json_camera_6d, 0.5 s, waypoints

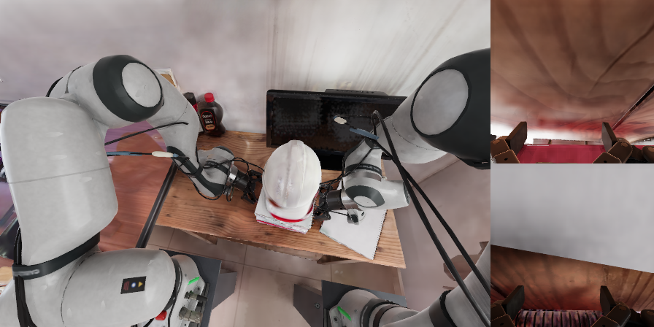R 277 175 816, -53 27 80, -28 84 -46, 89. L 89 136 857, 81 45 37, 26 -85 47, 89. Camera 829, -8 -49 -86
{"right": {"position": [0.277, 0.175, 0.816], "rotation": [0.800, 0.469, 0.374, -0.278, 0.842, -0.462], "gripper": 0.089}, "left": {"position": [0.089, 0.136, 0.857], "rotation": [-0.527, 0.280, 0.802, 0.259, -0.846, 0.466], "gripper": 0.089}}

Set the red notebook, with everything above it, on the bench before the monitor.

{"right": {"position": [0.280, 0.170, 0.811], "rotation": [0.786, 0.471, 0.401, -0.275, 0.846, -0.457], "gripper": 0.089}, "left": {"position": [0.094, 0.134, 0.851], "rotation": [-0.505, 0.280, 0.817, 0.271, -0.847, 0.458], "gripper": 0.089}}
